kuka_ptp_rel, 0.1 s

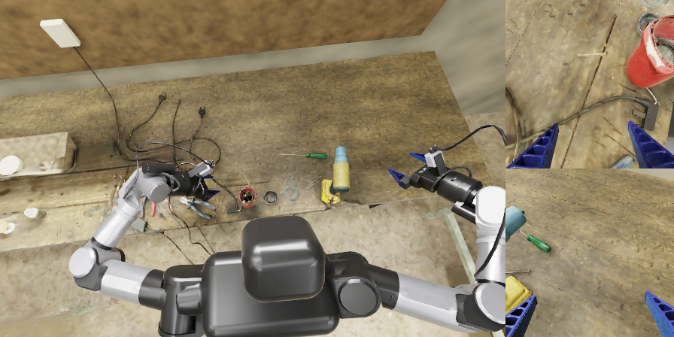R joints 58 -84 -58 -87 33 -58 20, 345 -524 227, 74 38 -56, 47 -88 2, 103. L joints -30 76 -17 -117 101 65 117, 357 159 117, 17 -63 -76, -92 -38 11, 67. Camera 75 24 1083, 33 -2 -95, -9 -100 -1

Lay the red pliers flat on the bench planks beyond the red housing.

L: PTP_REL {A1 3.26, A2 -0.54, A3 4.97, A4 2.03, A5 -4.22, A6 4.75, A7 -5.79}
L: GRIP(67.7)
